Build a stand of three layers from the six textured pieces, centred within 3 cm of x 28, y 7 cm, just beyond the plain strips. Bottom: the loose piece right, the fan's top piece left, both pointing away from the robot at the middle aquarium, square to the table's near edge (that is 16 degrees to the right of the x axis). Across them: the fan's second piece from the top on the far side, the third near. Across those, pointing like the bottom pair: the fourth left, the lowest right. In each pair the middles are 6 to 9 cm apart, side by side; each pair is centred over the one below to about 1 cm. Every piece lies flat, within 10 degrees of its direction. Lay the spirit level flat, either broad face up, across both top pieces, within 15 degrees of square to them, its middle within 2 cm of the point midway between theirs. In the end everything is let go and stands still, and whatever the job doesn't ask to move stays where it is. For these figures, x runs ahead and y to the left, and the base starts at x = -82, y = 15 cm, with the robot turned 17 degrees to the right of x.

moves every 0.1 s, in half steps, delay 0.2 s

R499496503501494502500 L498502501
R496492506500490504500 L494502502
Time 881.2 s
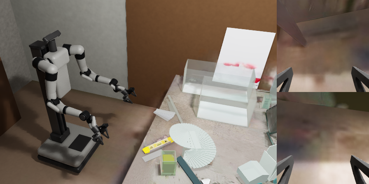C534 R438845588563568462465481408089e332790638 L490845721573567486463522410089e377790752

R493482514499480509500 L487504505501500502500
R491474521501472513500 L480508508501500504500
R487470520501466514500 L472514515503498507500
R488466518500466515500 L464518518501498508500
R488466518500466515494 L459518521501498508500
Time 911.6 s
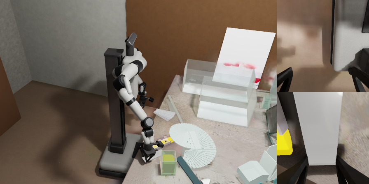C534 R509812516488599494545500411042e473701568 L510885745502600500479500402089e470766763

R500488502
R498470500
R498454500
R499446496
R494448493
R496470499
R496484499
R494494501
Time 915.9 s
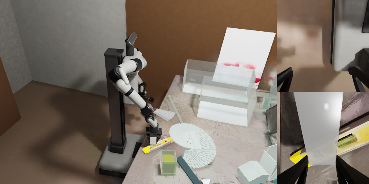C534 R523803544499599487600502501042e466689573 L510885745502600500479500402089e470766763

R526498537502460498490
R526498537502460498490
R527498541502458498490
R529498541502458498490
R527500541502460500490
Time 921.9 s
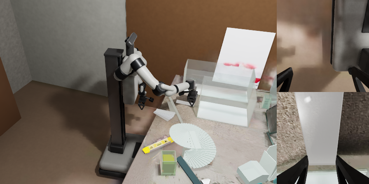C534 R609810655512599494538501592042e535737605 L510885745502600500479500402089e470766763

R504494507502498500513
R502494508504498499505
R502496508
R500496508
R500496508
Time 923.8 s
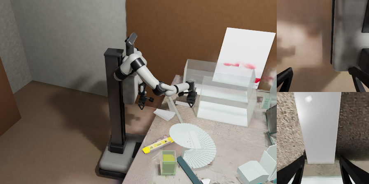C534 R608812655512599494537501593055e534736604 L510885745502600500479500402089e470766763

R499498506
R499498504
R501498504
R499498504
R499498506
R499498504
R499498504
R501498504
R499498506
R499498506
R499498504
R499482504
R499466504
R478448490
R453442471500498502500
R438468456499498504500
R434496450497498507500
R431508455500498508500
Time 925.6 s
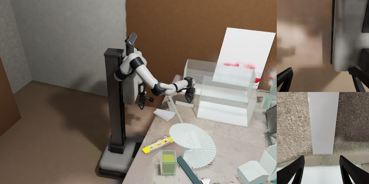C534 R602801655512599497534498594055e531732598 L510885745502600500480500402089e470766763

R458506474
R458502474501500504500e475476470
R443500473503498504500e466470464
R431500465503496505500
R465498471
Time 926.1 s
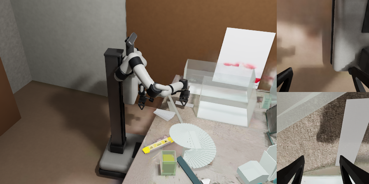C534 R586802646507600497531501595055e522727587 L510885745502600500479500402089e470766763

R460500476501498504500
R444498477503496504500
R432500469503496505500
R457502472
R463500481501498504500
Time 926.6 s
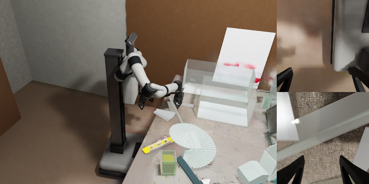C534 R574802638504600498530501595055e514722579 L510885745502600500479500402089e470766763

R463498487
R461500488503496504500
R470500482
R475498487502496502500
R478500492
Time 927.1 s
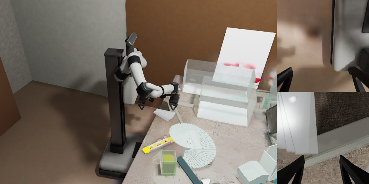C534 R567802634502600499529501596055e508718576 L510885745502600500479500402089e470766763

R487500497
R487500497
R487500497500498502500
R484500493
R484500493
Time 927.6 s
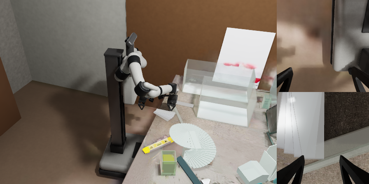C534 R563802632501600500528500596055e504716574 L510885745502600500479500402089e470766763

R485500497
R492500500
R496500501
hold
R496498503
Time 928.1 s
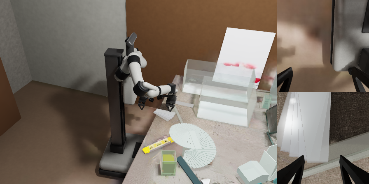C534 R561802630500600500528500596055e503716573 L510885745502600500479500402089e470766763

R496500503
R496500503
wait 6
R498504498498498502500
R497510496497498505500
R497510496497500505500
R497512496495502505500
R495514497495502505500
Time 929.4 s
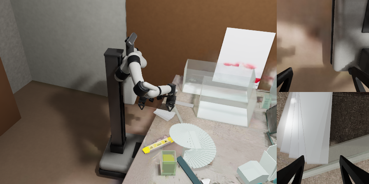C534 R560803630499600499526501596055e504716574 L510885745502600500479500402089e470766763

R497514496495502505500
R495514497495500507500
R495516497495502507500
R494514499495502507500
R494514499
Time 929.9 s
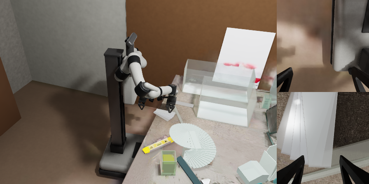C534 R560806629496600495526506596055e505718575 L510885745502600500479500402089e470766763

R496514499
R497514495
R497514495
R499512496
R498510498
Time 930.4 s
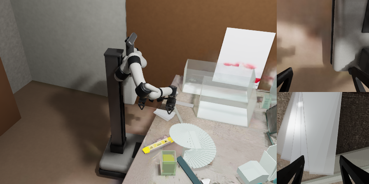C534 R559808628494600493527508596055e506719575 L510885745502600500479500402089e470766763

R498510498
R498510498
R498508498
R496508501
R496510501
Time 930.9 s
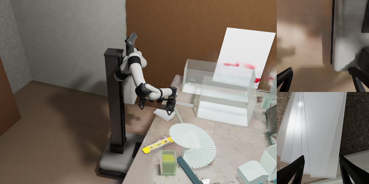C534 R559810628494600493527508596055e506720575 L510885745502600500479500402089e470766763

R500500500
R500500500500500500500
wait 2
R499502496500500500493
R496502493500500500493
R496502493500500500488
R496502493500502502492
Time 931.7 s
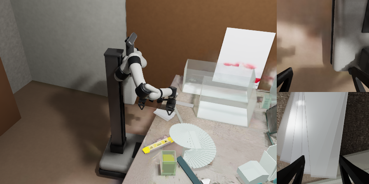C534 R559810628495600493526508596049e506720575 L510885745502600500479500402089e470766763

R497502495500500502460
R495502497500500502460
R497494496500502502460
R497488496500502500460
R499472496500502500460
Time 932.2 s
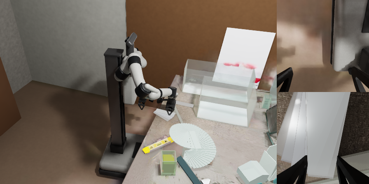C534 R559810627495600493525508596044e506719575 L510885745502600500479500402089e470766763

R500458498
R504450499
R504454497
R505470497
R505484497
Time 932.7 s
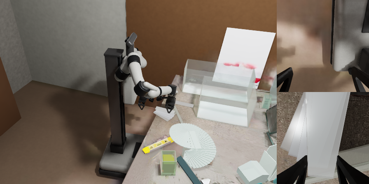C534 R558804627494600494526507596044e504716574 L510885745502600500479500402089e470766763

R502492498
R502494498
R502494500
R502494500
R502494500
R502494500
R502494500
R502494500
R502496500
R500496500
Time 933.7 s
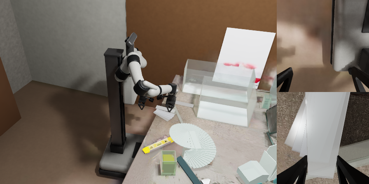C534 R558801626494600494526508596044e504714574 L510885745502600500479500402089e470766763

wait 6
R513498512
R525498523
R542498542
R550500553502500498490
R550502553
R548502553504502499490
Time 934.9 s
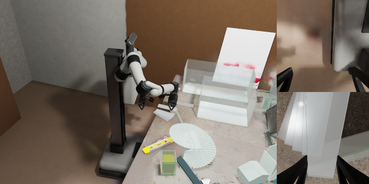C534 R566800632495600493526508596044e510717577 L510885745502600500479500402089e470766763

R548504553
R551504559
R531504540
R531504542504502499490e531502530
R540504545e539502539
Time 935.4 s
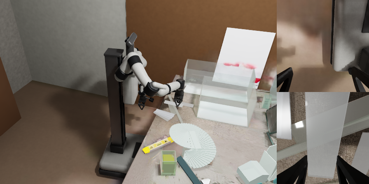C534 R578800644496600495526506596044e521723585 L510885745502600500479500402089e470766763

R553500558504500497490
R532496544
R534498544
R541506540500500500490
R553502556e541500561
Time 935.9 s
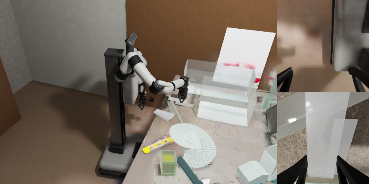C534 R587800653497600496527504596044e529725595 L510885745502600500479500402089e470766763

R529502543e528490545
R531498542502498498490
R543498548
R553502558504500497490
R530502545
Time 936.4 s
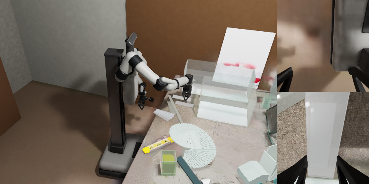C534 R598800663498600497529503596044e537726606 L510885745502600500479500402089e470766763

R520518539e517500550
R527528533e518502557
R532528534502500498490
R523516542
R508524527
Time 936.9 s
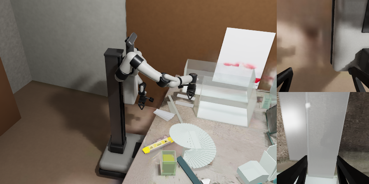C534 R607803671499600497529503596044e542727619 L510885745502600500479500402089e470766763

R500530510
R496528503
R498522500
R501520504
R499514506
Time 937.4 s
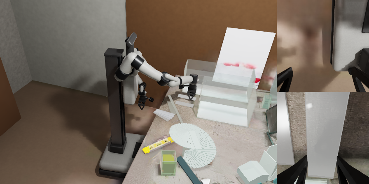C534 R608808674499600498528502596044e543730625 L510885745502600500479500402089e470766763

R497514507
R499516504
R498518502
R496512503502500498514
R497506505502500498512
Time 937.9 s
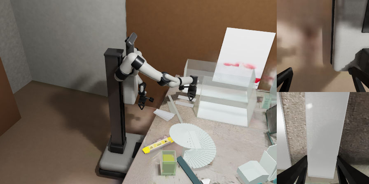C534 R609811674499600498528502596044e543731627 L510885745502600500479500402089e470766763

R498504502500500500511
R500506500
R498506498
R497502505
R498504502
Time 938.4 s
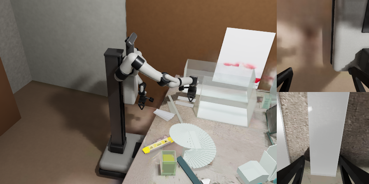C534 R609812674500600499529501596054e543731627 L510885745502600500479500402089e470766763

R498504502
R498504502
R496504503
R496504503
R498504500
R498504502
R498504500
R498504502
R498504500
R498504502
R498504500
R498504502
R498504502
R498504500
R498504500
R498504500
R498504500
R498504500
R498504500
R498502500
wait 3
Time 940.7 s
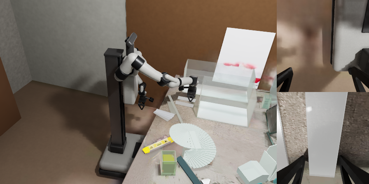C534 R609812675500600499529501596054e543731625 L510885745502600500479500402089e470766763

R500484500
R498470500
R480452484
R469442461498504498500
R459464439498506498500
R455488430496508499500
R451502433496508501500
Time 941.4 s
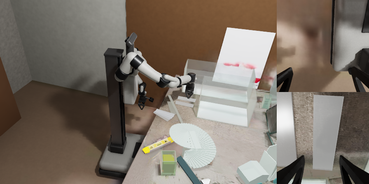C534 R603803674500600501527499596054e540728616 L510885745502600500480500402089e470766763

R451500443498506500500
R454494444500506500500
R452496445500506500500
R451498443500508500500
R450496445500508500500
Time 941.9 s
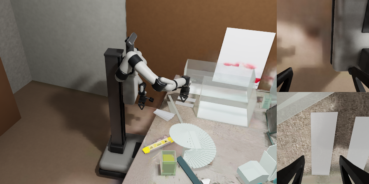C534 R588803658500600499531501595054e531723597 L510885745502600500479500402089e470766763

R452496447500506498500
R450496445500506498500
R449496443498506500500
R454496444498506500500
R456496446500508498500
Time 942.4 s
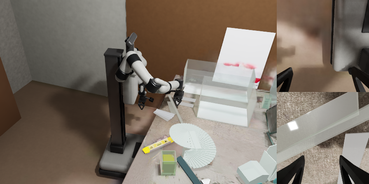C534 R574804646499600500534500594054e520717585 L510885745502600500479500402089e470766763

R452498445500506498500
R454498444498506498500
R476496464
R482494473
R480494474
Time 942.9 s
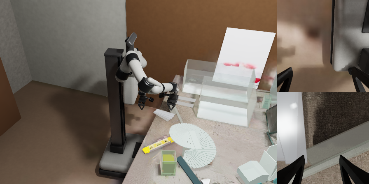C534 R563804635499600500538500592054e509711578 L510885745502600500479500402089e470766763

R473498471498504498500
R480498474
R486496482
R492494483
R496496491
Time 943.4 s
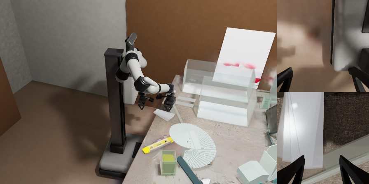C534 R558804630499600500540500592054e504708576 L510885745502600500479500402089e470766763

R494496491
R492496491
R489498488
R489496488500502500500
R492496493
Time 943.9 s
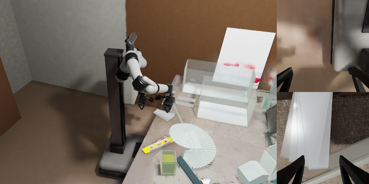C534 R556804628500600500540500591054e501707575 L510885745502600500479500402089e470766763

R497496496
R498496500
R498496500
R498496500
R498496500
R498496500
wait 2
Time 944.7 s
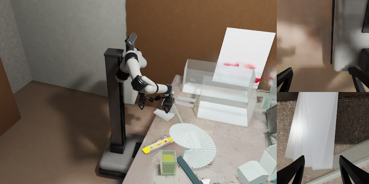C534 R555804627500600500541500591054e500706575 L510885745502600500479500402089e470766763

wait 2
R502504500498500500500
R506508501496500503500
R506508499495500505500
R508510498495500505500
R508512500495500505500
R508510500497500505500
R506510501497500505500
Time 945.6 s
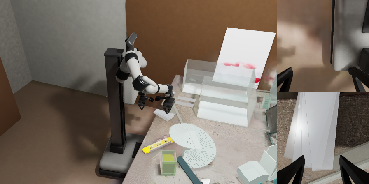C534 R556805627498600497540504591054e502707575 L510885745502600500479500402089e470766763

R506512499495500505500
R504510499
R504508501
R504508497
R504510497
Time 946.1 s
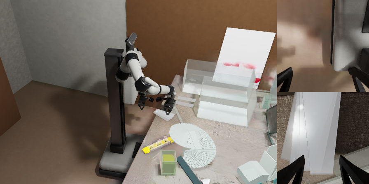C534 R557808626495600494539507592054e505710576 L510885745502600500479500402089e470766763

R501510496
R501510496
R502508498
R504508497
R504508497
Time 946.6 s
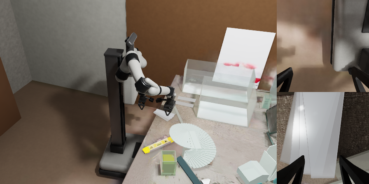C534 R556810626494600494540508591054e506711576 L510885745502600500479500402089e470766763

R502508498
R502508498
R502510498
R500500500
hold
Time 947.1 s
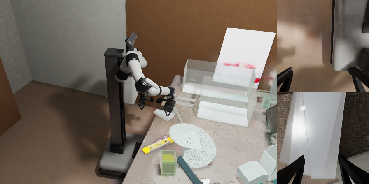C534 R557810626495600494540508591054e506711576 L510885745502600500479500402089e470766763

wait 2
R499502496500500500494
R498502492500500500493
R496502493500500500488
R496502493500500500492
R497502496500500500460
R498502498500500500460
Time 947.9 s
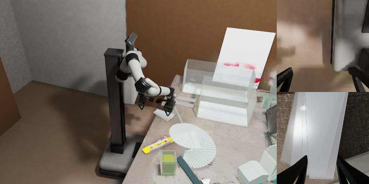C534 R557810625495600494540507591043e505711576 L510885745502600500479500402089e470766763

R498496498500500500460
R497488496500500500460
R499472496500500500460
R500458498
R502452500
